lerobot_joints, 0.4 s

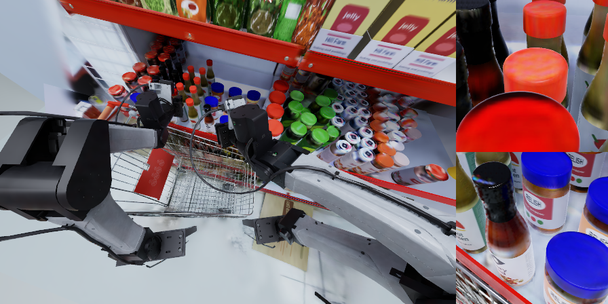R joints 35 71 44 -3 16 9, 342 -48 199, 85 25 -47, 28 -96 0, 64. L joints -7 113 56 47 7 1, 538 144 148, 96 -24 -18, -24 -97 0, 37. Camera 57 1 555, 44 -10 -89, -12 -99 6
{"right_j1.pos": 35.0, "right_j2.pos": 70.8, "right_j3.pos": 44.3, "right_j4.pos": -2.8, "right_j5.pos": 16.1, "right_j6.pos": 9.2, "right_grip.pos": 65, "left_j1.pos": -6.6, "left_j2.pos": 113.1, "left_j3.pos": 56.1, "left_j4.pos": 46.7, "left_j5.pos": 7.1, "left_j6.pos": 1.3, "left_grip.pos": 38}

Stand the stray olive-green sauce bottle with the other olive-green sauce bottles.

{"right_j1.pos": 46.7, "right_j2.pos": 86.1, "right_j3.pos": 42.6, "right_j4.pos": 22.8, "right_j5.pos": 42.7, "right_j6.pos": 16.3, "right_grip.pos": 64, "left_j1.pos": -6.6, "left_j2.pos": 116.6, "left_j3.pos": 54.4, "left_j4.pos": 47.9, "left_j5.pos": 7.1, "left_j6.pos": 1.3, "left_grip.pos": 0}
